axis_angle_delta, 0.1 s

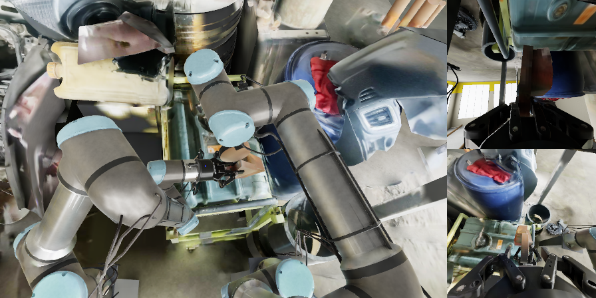R 399 -152 1051, 3 -37 -93, -97 -23 6, 76. L 374 -195 860, 15 -96 -25, 99 14 6, 27. Camera 12 -9 1707, 46 -14 -88, -6 -99 12

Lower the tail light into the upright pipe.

right position: -0.2 1.8 -2.7; rotation: -0.28 -0.02 -0.96 6.0; gripper: 7.5
left gripper: 0.0
